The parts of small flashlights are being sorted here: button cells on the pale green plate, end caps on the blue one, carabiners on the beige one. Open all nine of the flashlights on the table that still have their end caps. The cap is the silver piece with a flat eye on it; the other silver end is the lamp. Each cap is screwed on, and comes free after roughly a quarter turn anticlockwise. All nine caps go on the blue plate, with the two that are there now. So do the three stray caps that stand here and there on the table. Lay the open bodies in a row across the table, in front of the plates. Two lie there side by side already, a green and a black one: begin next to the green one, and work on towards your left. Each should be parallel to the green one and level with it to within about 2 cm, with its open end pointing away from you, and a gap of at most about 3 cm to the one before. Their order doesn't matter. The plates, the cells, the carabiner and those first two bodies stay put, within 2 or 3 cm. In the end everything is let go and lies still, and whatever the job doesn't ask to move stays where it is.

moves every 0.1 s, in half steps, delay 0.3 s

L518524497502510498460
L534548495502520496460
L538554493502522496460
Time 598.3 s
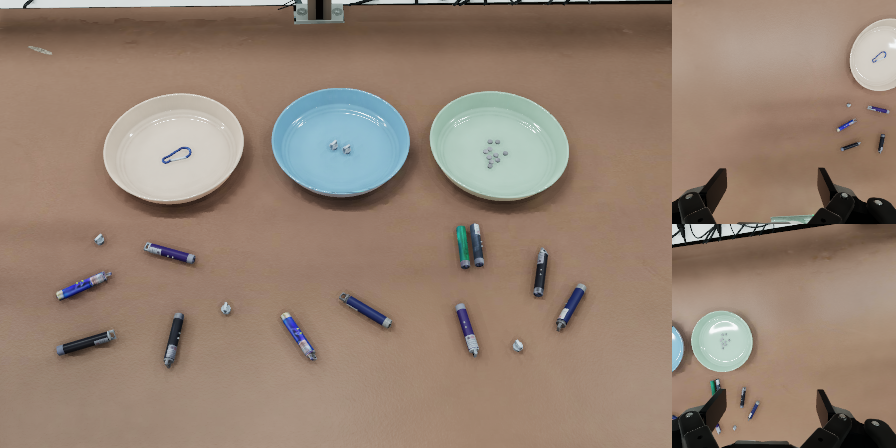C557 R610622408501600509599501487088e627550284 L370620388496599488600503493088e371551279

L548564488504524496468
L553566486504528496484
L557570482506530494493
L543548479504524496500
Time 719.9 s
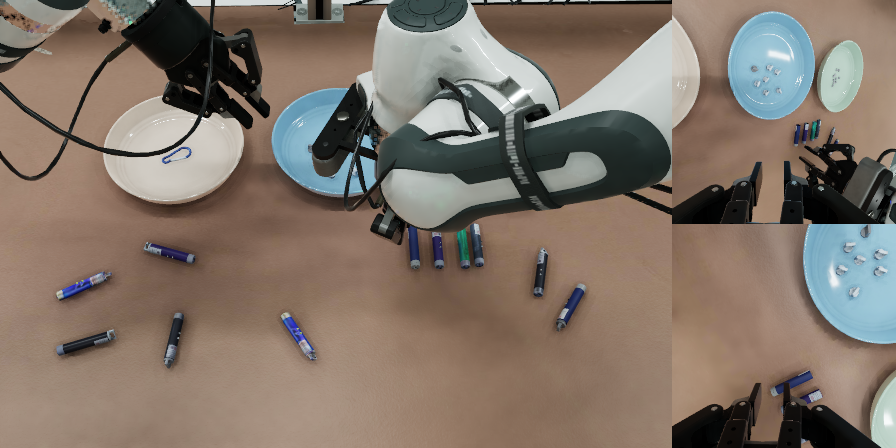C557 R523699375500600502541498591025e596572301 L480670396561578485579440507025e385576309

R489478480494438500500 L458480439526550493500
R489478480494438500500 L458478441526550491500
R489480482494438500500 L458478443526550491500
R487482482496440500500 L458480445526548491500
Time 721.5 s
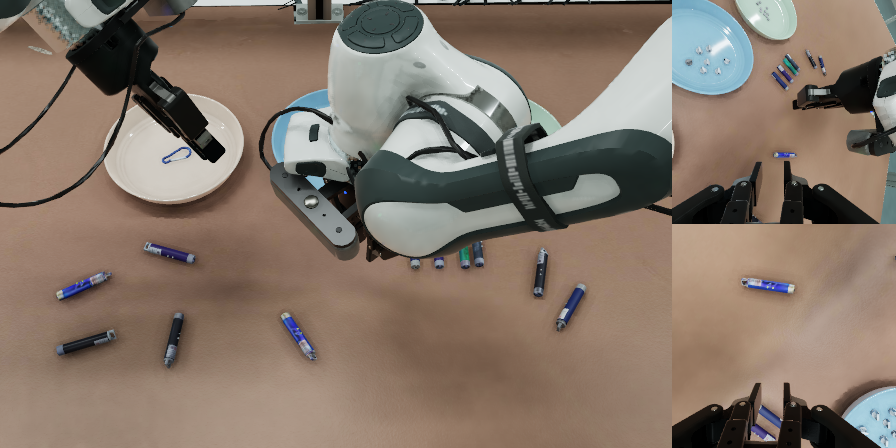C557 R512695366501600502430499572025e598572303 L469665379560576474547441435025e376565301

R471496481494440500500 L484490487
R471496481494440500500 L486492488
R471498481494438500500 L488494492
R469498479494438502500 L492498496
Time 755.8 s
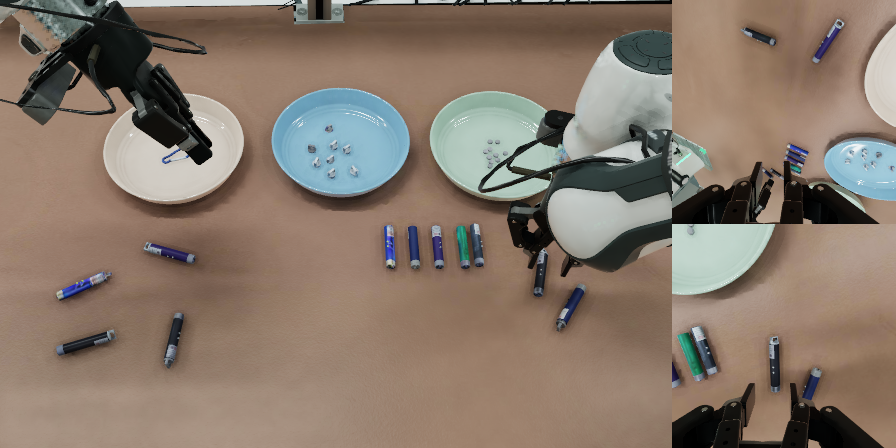C557 R571704365499600500595501470038e609557290 L467664379557578472487541590024e388563295

R500538514 L502496492
R497534516 L502496494
R495532516 L502498496
R495530516
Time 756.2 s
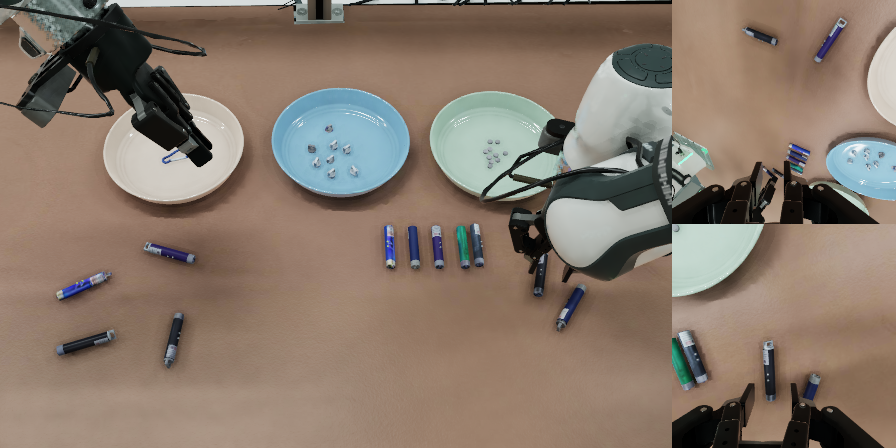C557 R572708365500600500595500469039e608558291 L467664378557577472488542590024e388563295

R493532516
R493534516
R493530516
R491526516
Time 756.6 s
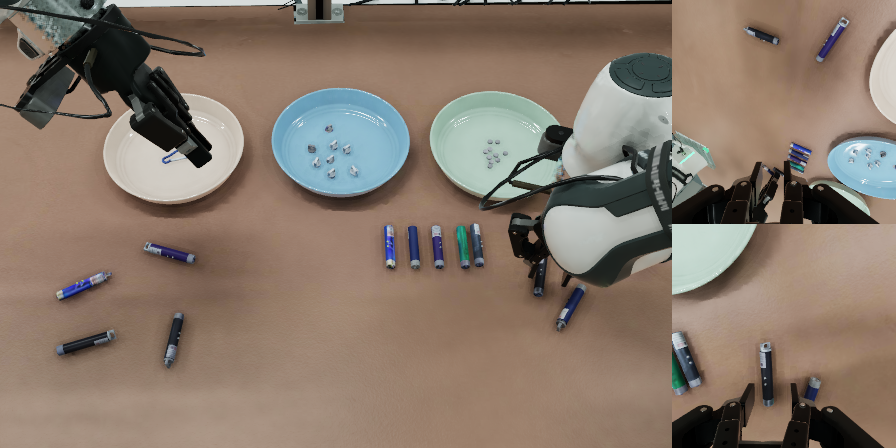C557 R572710365500600500595500469039e607559292 L467664377558577472488542590024e387562294

R491520518
R491518518
R492516514
R494514510
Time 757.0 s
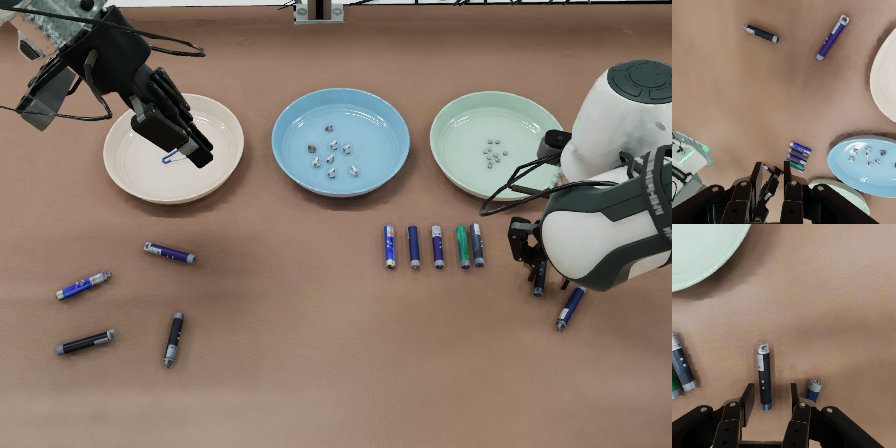C557 R573712365500600500595500469039e606560293 L467664377558577473488541590024e387562294

R494512508
R494510508
R494510508
R496510506
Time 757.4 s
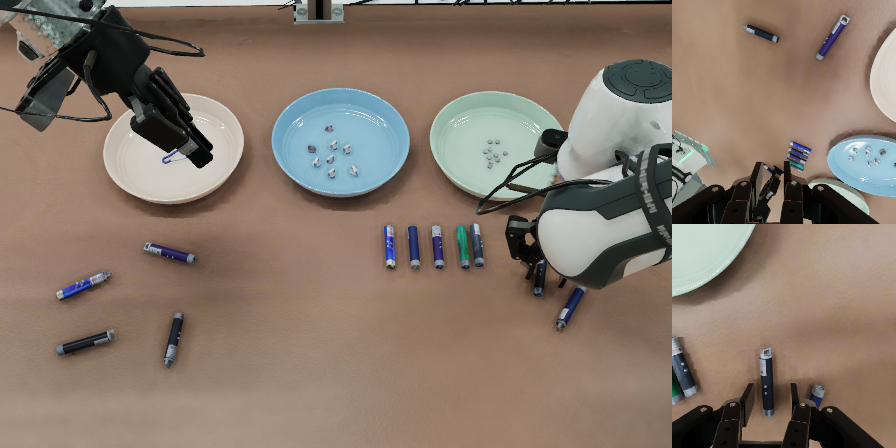C557 R572713367500600500595500469039e606561295 L467664377558577473488541590024e387562294

R498508504
R498506502
hold
hold
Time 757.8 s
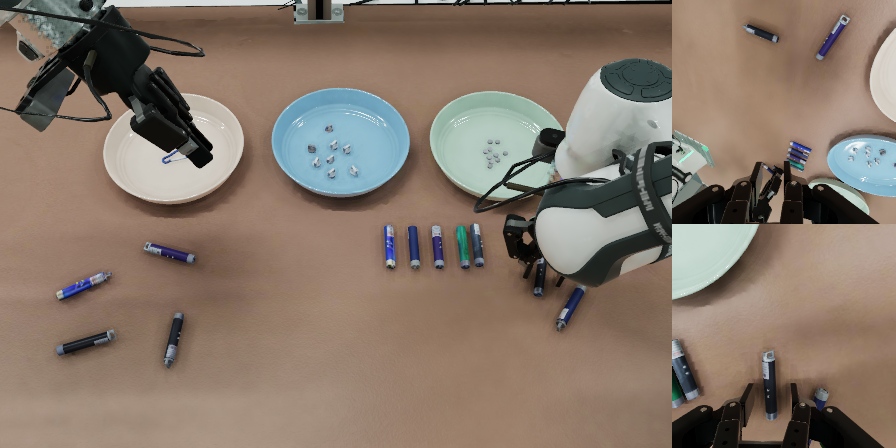C557 R572714367500600500595500469039e606562295 L467664377558577473488541590024e387562294

hold
hold
hold
hold
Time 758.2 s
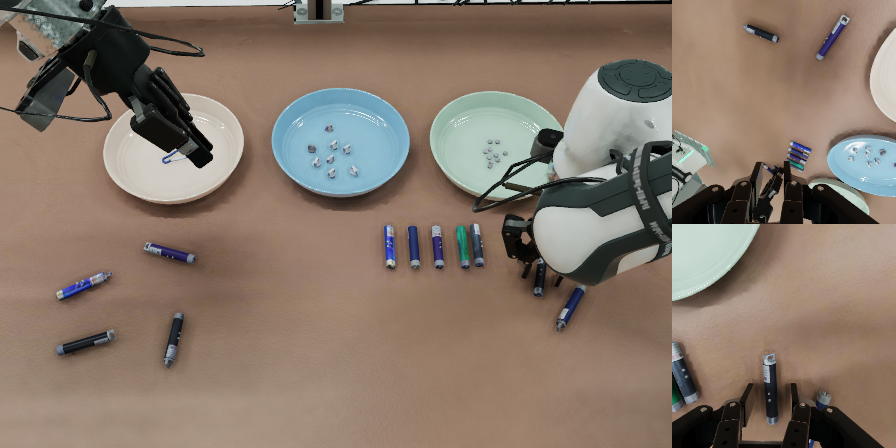C557 R571714368500600500595500469039e605563296 L467664377558577473488541590024e387562294

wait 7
R502498498500502500460
R502498498500502500460
R502498498500502500462
R500498498500502500477
R500498498500502500487
R500498498500502500487
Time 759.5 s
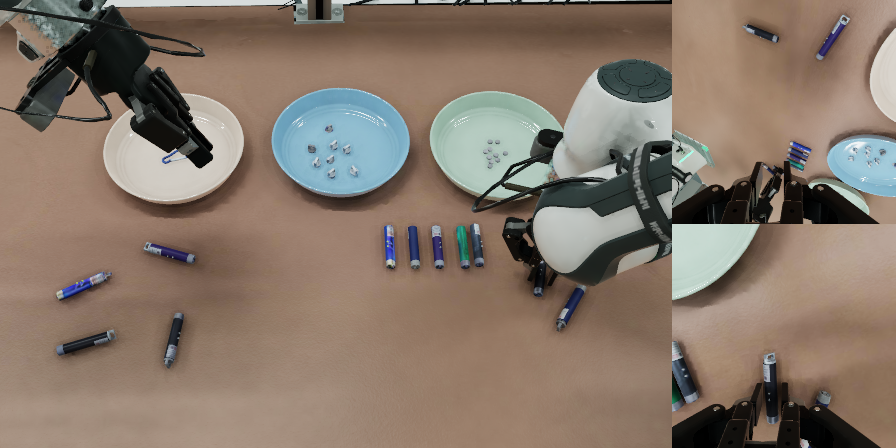C557 R571714368500600500595500469012e606563296 L467664377558577473488541590024e387562294

R500498498500500500487
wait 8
R500468498 L500500500500500500511
R500438498 L500500500500500500511
R500430498 L500500500500500500510
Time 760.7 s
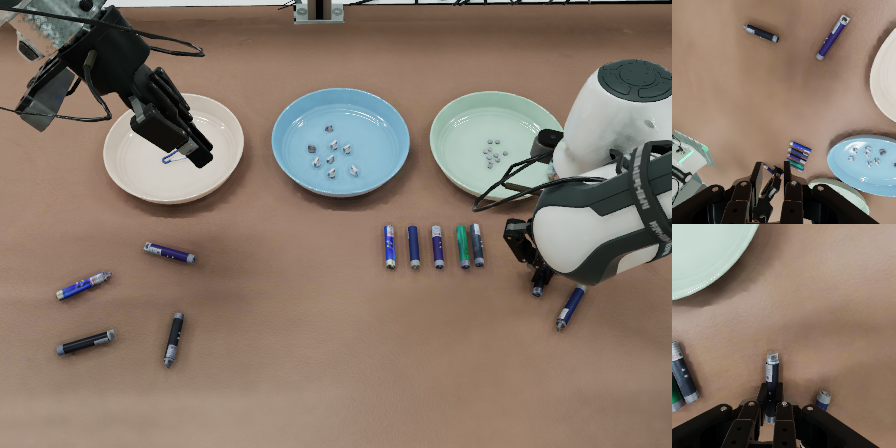C557 R571714368500600500595500469012e606562296 L467664377558577473488541590024e387562294

R492410500502494502490
R484404497504488504490
R478400495506482506490
R456416492508472508490
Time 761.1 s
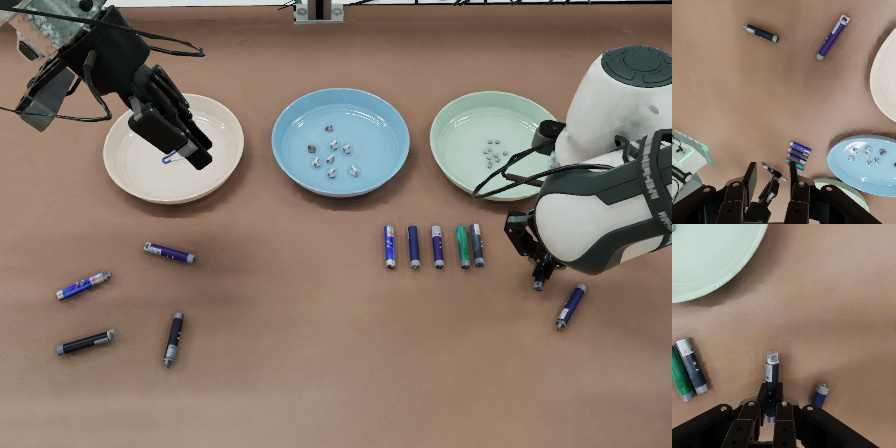C557 R570709368499600499595500469012e607560293 L467664377558577473488541590035e387562294

R440432488510466510490
R436454486508468510490
R426470485510464510490 L506502500506508496500
R420480491512460512490 L510504500512518490500
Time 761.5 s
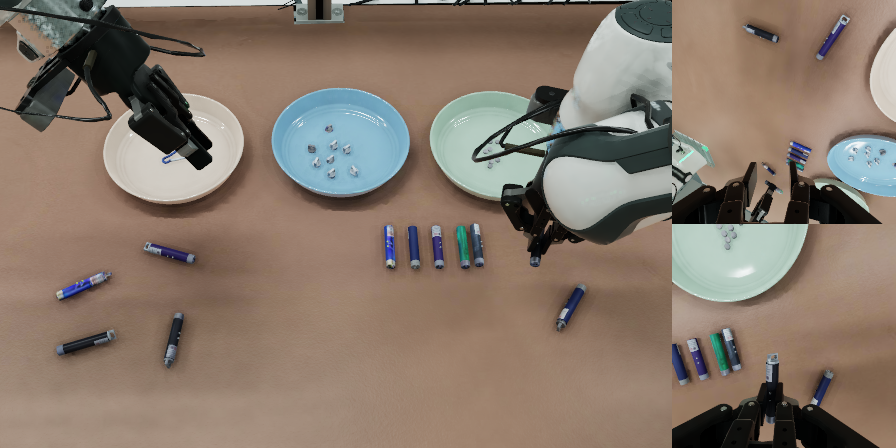C557 R565696369495600502597505477012e611555287 L467664377558577473488541590035e387562294

R436486500512468512490 L510504500510516490500
R434490506514466514490 L514506500514522486500
R430492510516462515490 L516506501519528483500
R424494509520458515490 L522506503525534479500
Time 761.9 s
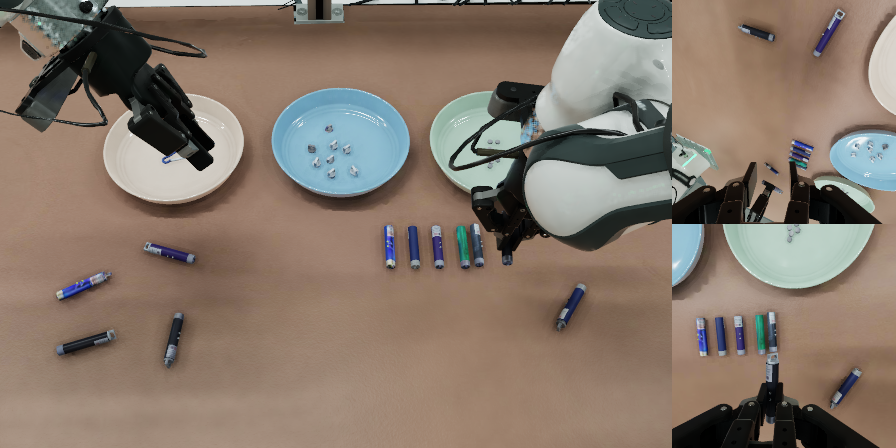C557 R552690365489599504599512498012e611554284 L468664377559576473494537593035e387562294

R420498509521454517490 L524506503525536479500
R420504511521454517490 L526506503527536479500
R424508511523454515490 L528504505527536477500
R429512514525454515490 L530504507529538477500
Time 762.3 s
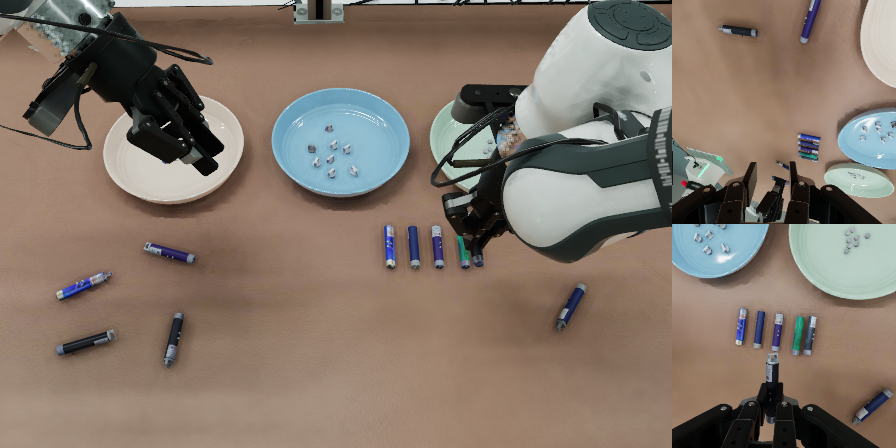C557 R541688365480598508596518520012e610554284 L471665376562574472512526596035e387563295

R429512514525454515490 L532506509529538477500
R431512514528456513490 L532506509529536475500
R433510514528456513490 L534506507529536475500
R433510514530456513490 L534508505529536475500
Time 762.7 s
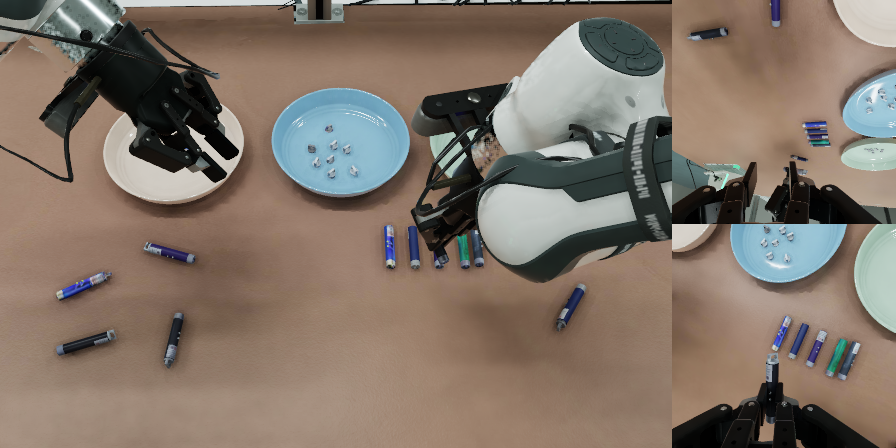C557 R531687364471595512588521542012e609555286 L474666375564571471530511595035e387564297

R434508512530456513490 L534508505529536475500
R435508514530458513490 L538510505529534475500
R437508514532458513490 L538512505529534475500
R437508514534460513490 L540514503531534475500
